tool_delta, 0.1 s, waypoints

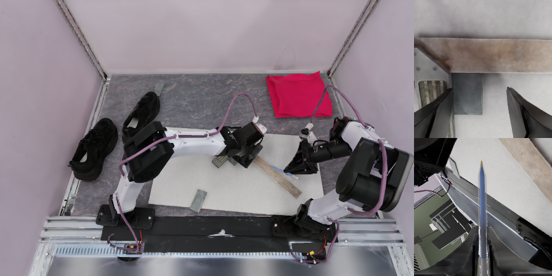R 258 735 291, -77 64 2, 61 75 -26, 9. L 114 814 381, 36 85 38, 73 -1 -68, 60. Camera 851, -2 87 50, 100 3 0

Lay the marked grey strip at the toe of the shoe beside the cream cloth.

R501500500499501501491 L506476502503500495501
